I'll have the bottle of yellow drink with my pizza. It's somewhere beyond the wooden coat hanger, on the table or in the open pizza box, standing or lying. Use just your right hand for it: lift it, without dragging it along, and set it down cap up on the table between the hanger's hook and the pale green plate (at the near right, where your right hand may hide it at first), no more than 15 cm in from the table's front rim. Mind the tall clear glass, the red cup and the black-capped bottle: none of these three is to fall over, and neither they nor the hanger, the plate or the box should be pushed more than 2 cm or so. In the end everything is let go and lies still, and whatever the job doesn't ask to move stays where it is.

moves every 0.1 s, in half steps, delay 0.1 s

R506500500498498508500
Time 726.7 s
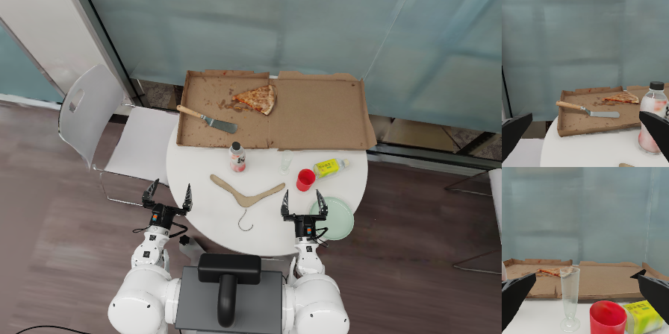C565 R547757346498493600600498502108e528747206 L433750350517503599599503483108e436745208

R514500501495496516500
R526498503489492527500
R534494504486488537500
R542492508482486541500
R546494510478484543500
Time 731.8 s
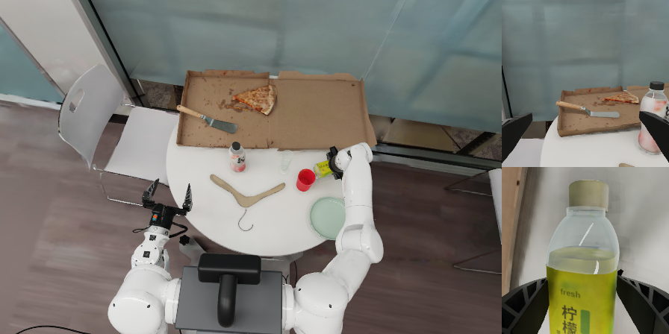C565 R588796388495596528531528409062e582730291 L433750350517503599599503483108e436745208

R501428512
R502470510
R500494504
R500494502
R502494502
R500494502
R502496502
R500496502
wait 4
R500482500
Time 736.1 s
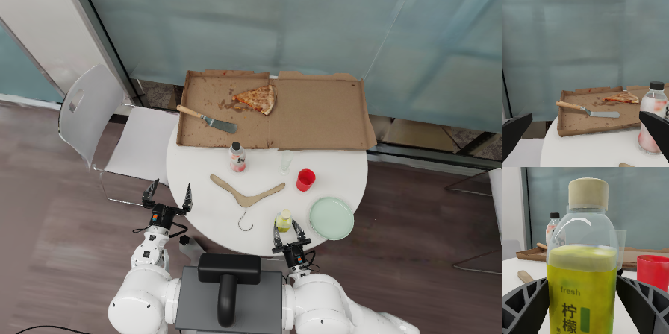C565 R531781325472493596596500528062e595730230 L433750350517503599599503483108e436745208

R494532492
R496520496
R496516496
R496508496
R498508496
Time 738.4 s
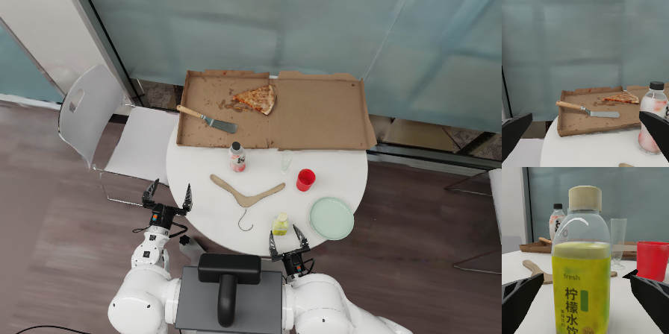C565 R532787318472494596596500528092e593732227 L433750350517503599599503483108e436745208

R517496441
R516496455
R509496478
R504498494e498496490
R502496504
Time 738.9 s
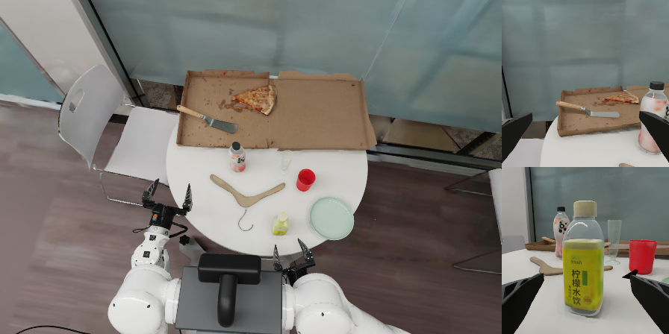C565 R535787306472494596596500528092e594727222 L433750350517503599599503483108e436745208

R502496504
R502496504
R502496502
R502498502
hold
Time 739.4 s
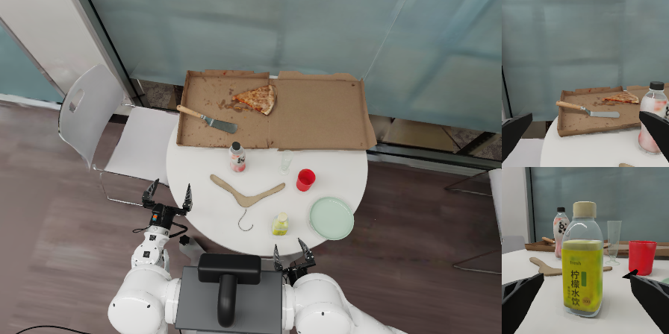C565 R535787306472494596596500528092e594727222 L433750350517503599599503483108e436745208

hold
hold
hold
hold
hold
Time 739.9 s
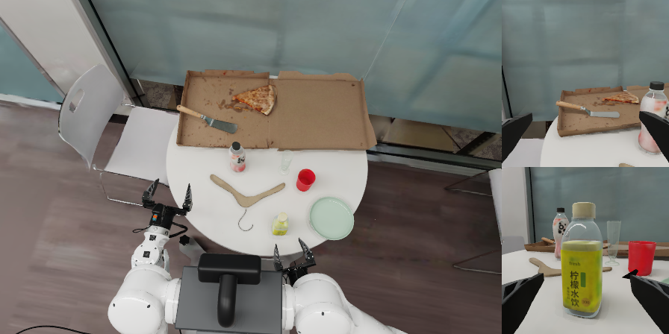C565 R535786306472494596596500528092e594727222 L433750350517503599599503483108e436745208

hold
hold
hold
hold
hold
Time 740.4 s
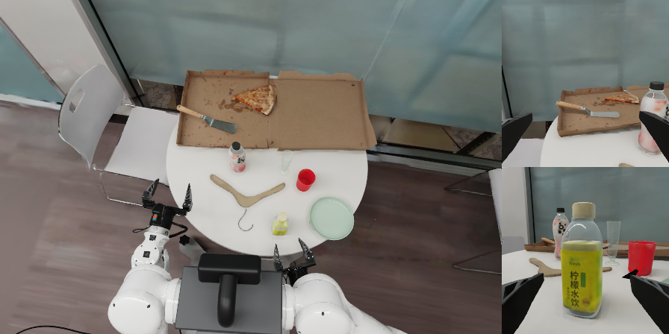C565 R535786306472494596596500528092e594727222 L433750350517503599599503483108e436745208

done
